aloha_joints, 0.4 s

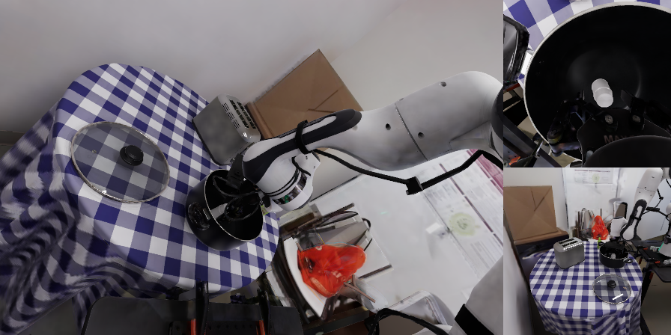R joints 17 28 -15 -142 27 168 93, 446 -20 44, -1 0 -100, 91 -42 -1, 85. Camera 69 424 512, 64 -62 -45, -14 -67 73
[0.301, 0.494, -0.254, -2.486, 0.479, 2.924, 1.615, 0.97]

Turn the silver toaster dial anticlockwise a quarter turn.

[0.245, 0.258, -0.367, -2.441, 0.501, 2.555, 1.637, 0.96]
